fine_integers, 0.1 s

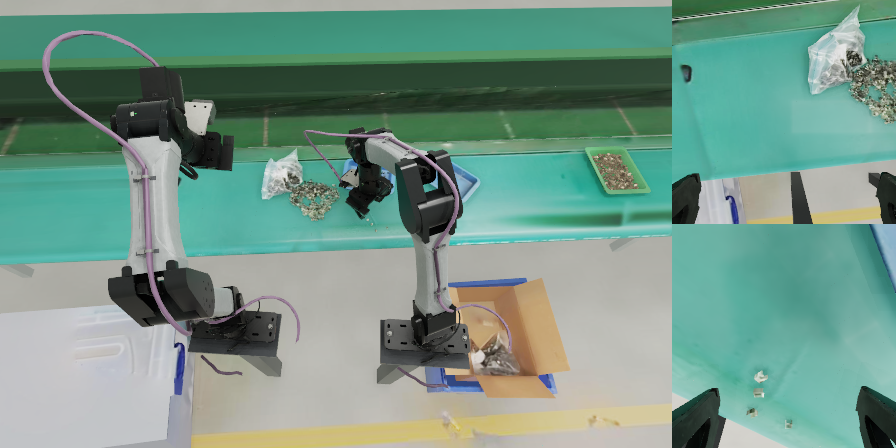R 346 -91 40, -7 -10 -99, 77 -63 0, 70. L 279 275 307, 48 1 -88, 0 -100 -2, 90. Camera -188 -9 894, 48 1 -87, 5 -100 2
34558,-9083,3965,27860,13162,-1683,7027,27939,27526,30714,-30277,65,-7771,8960

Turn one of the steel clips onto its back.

33788,-9443,3450,27717,13257,-2377,6982,27939,27525,30717,-30277,65,-7773,8960
